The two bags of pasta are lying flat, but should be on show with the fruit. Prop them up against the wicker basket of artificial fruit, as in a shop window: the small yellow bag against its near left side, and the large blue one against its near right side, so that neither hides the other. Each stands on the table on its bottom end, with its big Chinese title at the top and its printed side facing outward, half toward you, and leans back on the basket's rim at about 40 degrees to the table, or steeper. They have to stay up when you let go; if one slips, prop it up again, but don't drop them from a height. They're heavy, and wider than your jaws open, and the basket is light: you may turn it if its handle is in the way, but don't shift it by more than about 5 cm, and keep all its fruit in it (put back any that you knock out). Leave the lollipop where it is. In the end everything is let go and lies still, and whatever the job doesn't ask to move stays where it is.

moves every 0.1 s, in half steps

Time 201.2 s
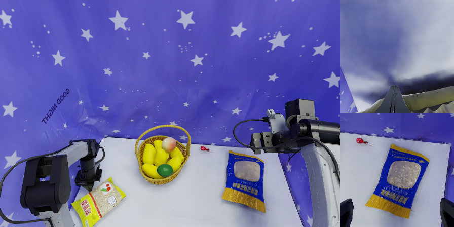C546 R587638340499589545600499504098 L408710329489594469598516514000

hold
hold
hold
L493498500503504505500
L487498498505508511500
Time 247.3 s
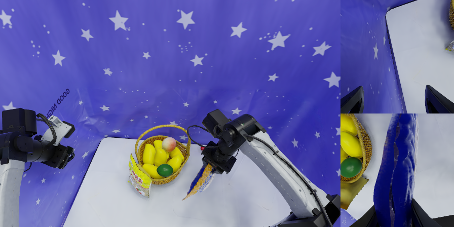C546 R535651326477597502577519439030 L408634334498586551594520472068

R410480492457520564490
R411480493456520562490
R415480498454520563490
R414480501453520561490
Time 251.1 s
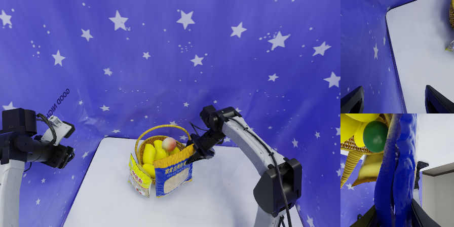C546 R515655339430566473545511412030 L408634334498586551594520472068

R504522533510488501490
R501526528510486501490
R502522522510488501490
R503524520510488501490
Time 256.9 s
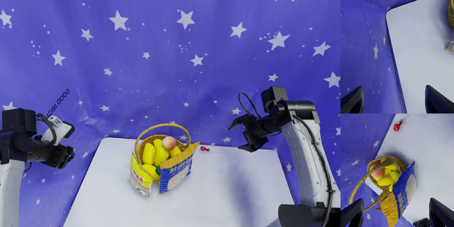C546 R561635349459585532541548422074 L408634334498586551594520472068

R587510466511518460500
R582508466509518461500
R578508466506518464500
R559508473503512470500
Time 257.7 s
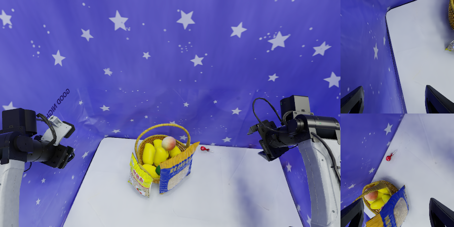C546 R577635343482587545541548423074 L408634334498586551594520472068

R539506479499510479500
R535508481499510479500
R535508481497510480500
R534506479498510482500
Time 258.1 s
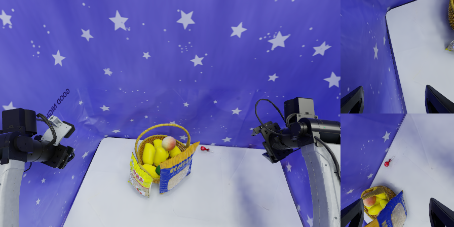C546 R581635342488587547541548422074 L408634334498586551594520472068

R532506483498508482500
R526508484498506485500
R519508486496506486500
R518510487495506489500
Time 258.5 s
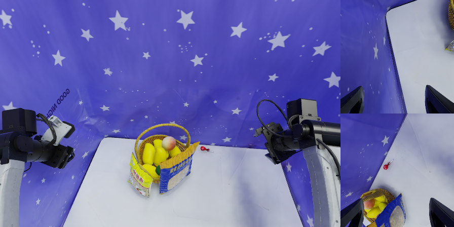C546 R583635341491587548542548423074 L408634334498586551594520472068

R516508488495506489500
R514508489495506489500
R513506490496504490500
R509504492499504494500
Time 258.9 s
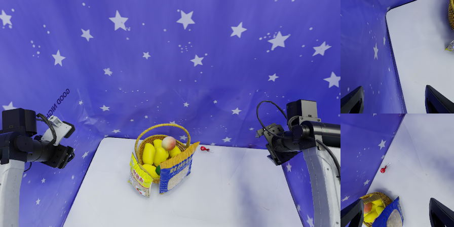C546 R584635340495588548542545421074 L408634334498586551594520472068

R504502495
hold
hold
hold
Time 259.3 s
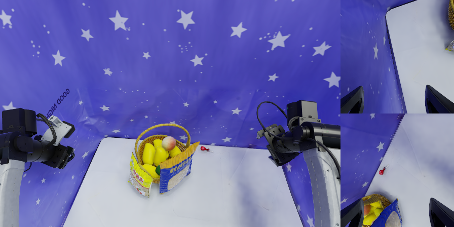C546 R585636339497588548542544421074 L408634334498586551594520472068

hold
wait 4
R471512499499498503489
R447524497500496504489
R433532494502496508479
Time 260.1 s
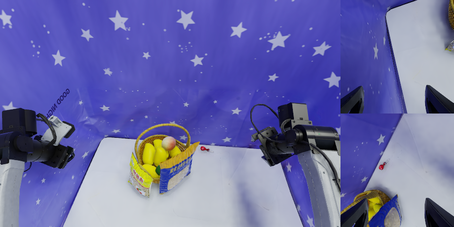C546 R579639339493588547544545423060 L408634334498586551594520472068

R433534490504498507484
R432534488504500507493
R457522491501504506500
R458524493501504506484
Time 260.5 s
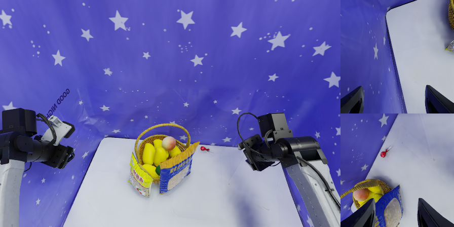C546 R568643337488587548546548425049 L408634334498586551594520472068

R450528495504502507484
R434534491502498508492
R455524492501502506500
R455524492502502508484
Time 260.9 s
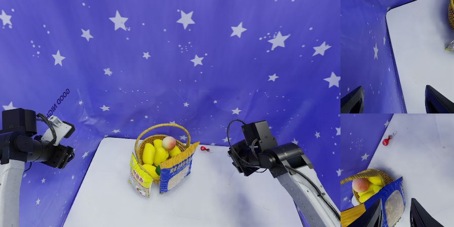C546 R557649336482585549547551428029 L408634334498586551594520472068

R446526493505500509484
R434532491505496509492
R455524495503500505500
R455526495501502506489
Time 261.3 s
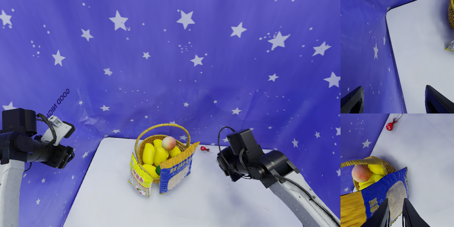C546 R546654334475583550548556432013 L408634334498586551594520472068

R445526494505500509489
R433532490506498510500
R455526492503500505500
R459526490501502506496
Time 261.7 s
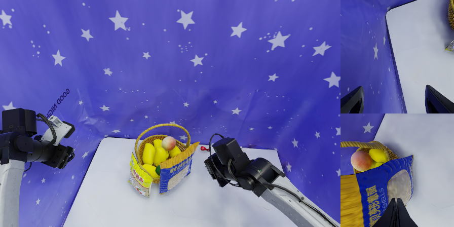C546 R536658332469580551548559435003 L408634334498586551594520472068

R449526489505500509500
R436536483504496510500
R458528488501500506500
R457528491500500504500
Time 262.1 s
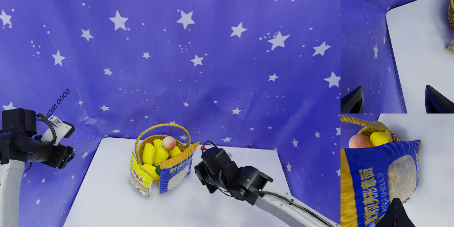C546 R525663329462576552546565439000 L408634334498586551594520472068

R445532494501498506500
R446536493500498504500
R456532513
R463520535
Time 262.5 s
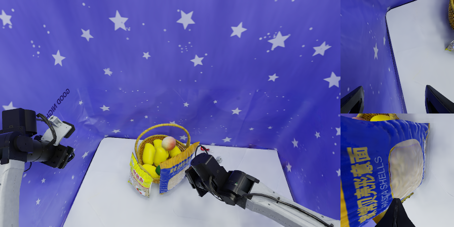C546 R516667328458575551546566441000 L408634334498586551594520472068

R473510533
R474492537
R472476543506502506500
R476478538506502506500
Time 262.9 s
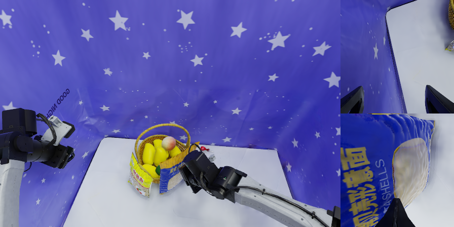C546 R512670332459576551546565440000 L408634334498586551594520472068

R482484532
R482484532
R480482536
R480482533
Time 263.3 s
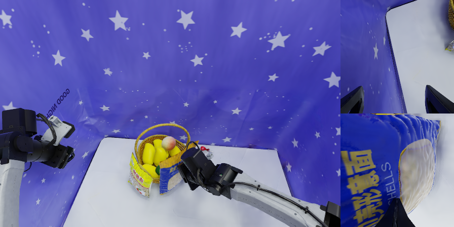C546 R511670335459576551545565439000 L408634334498586551594520472068

R481484530
R481486530
R479486531
R479486531
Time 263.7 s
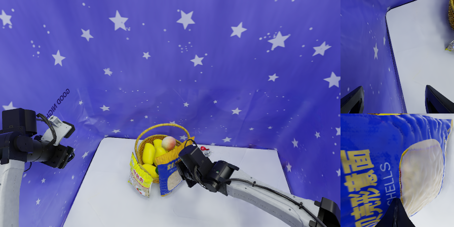C546 R509669337459575551545566439000 L408634334498586551594520472068

R485486526
R489488521
R490486518
R490486518
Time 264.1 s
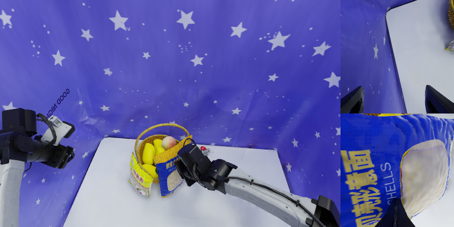C546 R508669338459576551545565439000 L408634334498586551594520472068

R492486517
R492486517
R493488511
R494492506
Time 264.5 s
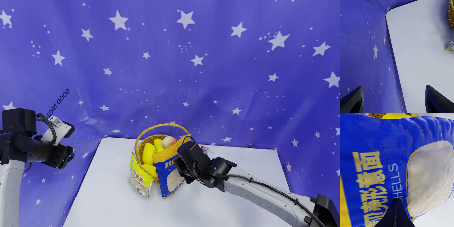C546 R508668340458575552545567440000 L408634334498586551594520472068

R497498502
hold
hold
hold
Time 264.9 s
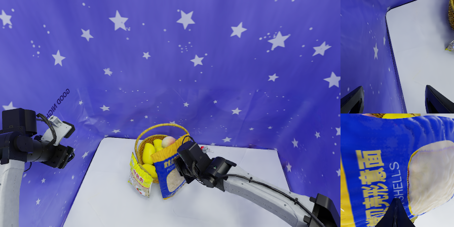C546 R507668340458574552545567441000 L408634334498586551594520472068

hold
hold
hold
hold
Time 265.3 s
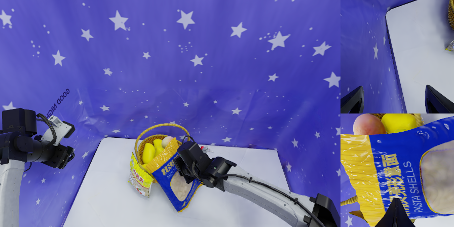C546 R507668340458574552545567441000 L408634334498586551594520472068

hold
hold
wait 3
R510478489
R519456477
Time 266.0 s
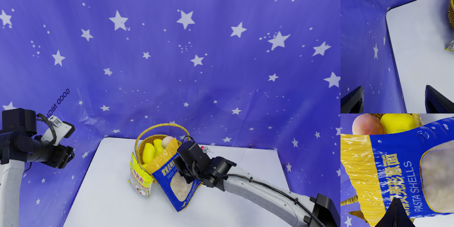C546 R508668339459576551546565440000 L408634334498586551594520472068

R549432477499504498514
R573410481500508500514
R585418497500512500522
R582440504500512500513
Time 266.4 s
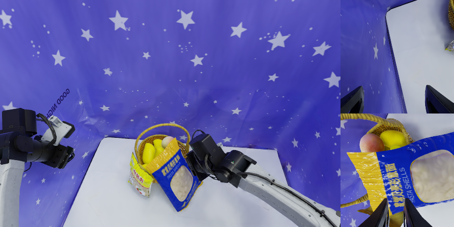C546 R520657338465578551544562435022 L408634334498586551594520472068

R580462505497510495506
R556476499498504497500
R553470498499504498514
R564468494496506498514
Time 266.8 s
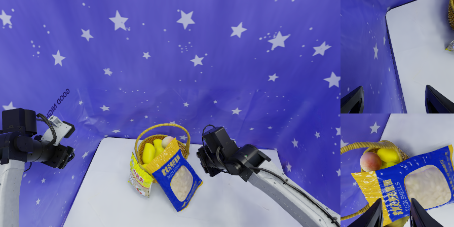C546 R531655339471582550541558429036 L408634334498586551594520472068

R578462497496510498507
R553466495
R552466494502504499516
R562468490498504497516
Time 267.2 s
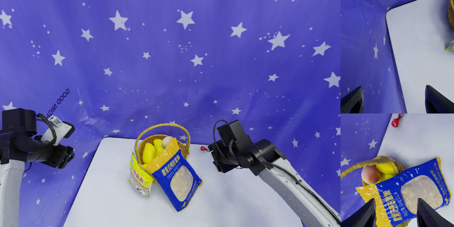C546 R543651340476584549537554425051 L408634334498586551594520472068

R577462492498508497507
R551466492
R550468490501504497516
R561470488498506497516
